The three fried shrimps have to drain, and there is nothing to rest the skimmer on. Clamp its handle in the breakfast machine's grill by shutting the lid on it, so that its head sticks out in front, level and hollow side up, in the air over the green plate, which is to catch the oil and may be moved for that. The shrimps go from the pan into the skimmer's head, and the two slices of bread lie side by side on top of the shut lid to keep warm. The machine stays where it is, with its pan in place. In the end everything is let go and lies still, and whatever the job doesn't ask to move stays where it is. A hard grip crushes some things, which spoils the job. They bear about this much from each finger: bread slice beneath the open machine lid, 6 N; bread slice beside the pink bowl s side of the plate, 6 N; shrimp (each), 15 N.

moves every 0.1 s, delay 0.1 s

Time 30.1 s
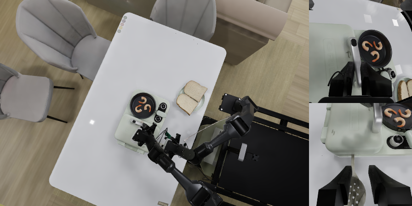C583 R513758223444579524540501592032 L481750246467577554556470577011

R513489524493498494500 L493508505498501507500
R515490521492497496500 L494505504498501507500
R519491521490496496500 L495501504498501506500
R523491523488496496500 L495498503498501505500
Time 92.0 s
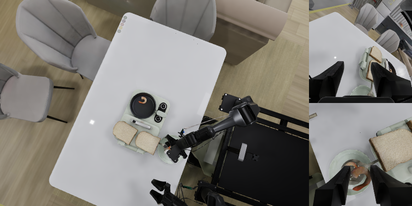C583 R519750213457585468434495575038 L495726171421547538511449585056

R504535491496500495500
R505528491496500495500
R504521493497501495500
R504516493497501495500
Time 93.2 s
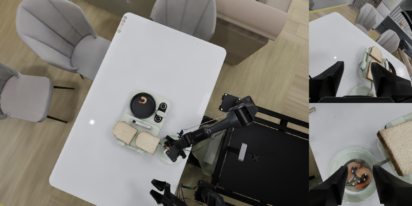C583 R520759211461585465434501575049 L495726171421547538511449585056

hold
R501493500
R501486500
R496474510500505500500
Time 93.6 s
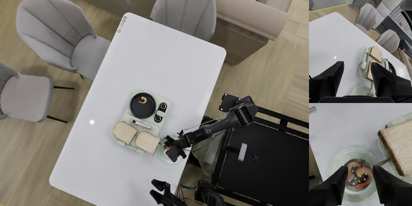C583 R520759211461585465434501575049 L495726171421547538511449585056

R491463520500509501500
R485464532500514501500
R481470541500517502500
R482479541500517502500
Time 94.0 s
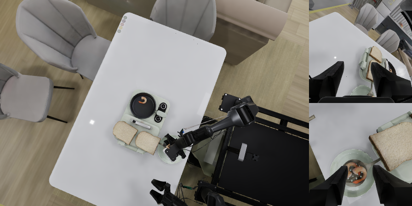C583 R518751215458585468440501580049 L495726171421547538511449585056

R481484542501517501500
R479485542501518501500
R480485539501517502500
R478489541501517502500
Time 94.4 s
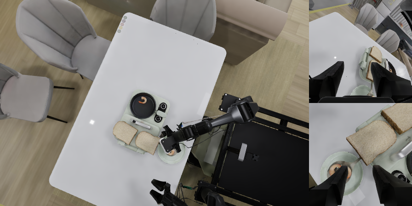C583 R512747226452585476456501590049 L495726171421547538511449585056

R477492543501518501500
R478494540501517501500
R478496542501518501500
R478496544502518501500
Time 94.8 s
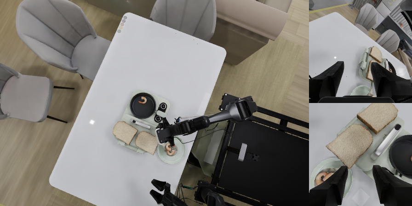C583 R505745237448584484473501596049 L495726171421547538511449585056

R480496541502517501500
R480496544502517501500
R480496546502518502500
R482496543502517502500
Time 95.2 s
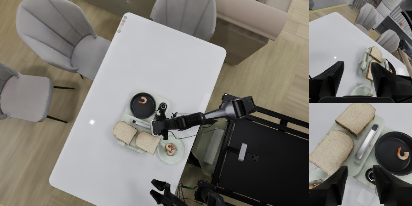C583 R499745248446584493490502600049 L495726171421547538511449585056

R483495546502518502500
R483495548502519503500
R485494545503517503500
R486493548503518503500
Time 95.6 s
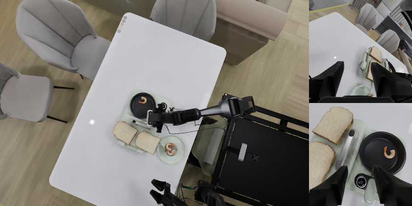C583 R493746259445583503509502600049 L495726171421547538511449585056

R486492550503519504500
R488492546503517504500
R489497548503517503500
R489501546503516502500
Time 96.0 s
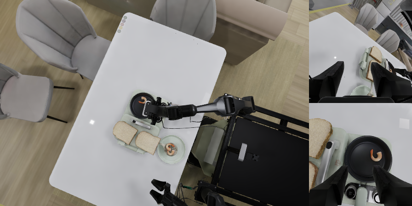C583 R489747271444582512526503596049 L495726171421547538511449585056

R490503545503515502500
R494499535504511502500
R495500525504507501500
R495501518504504500500
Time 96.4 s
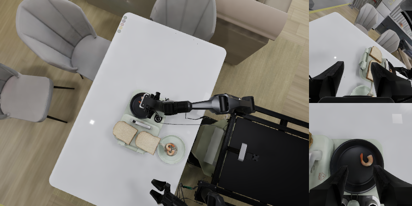C583 R486752280447582519538504592049 L495726171421547538511449585056

R496503516503503499500
R497502516503502499500
R498500515503502500500
R498497514503502500500
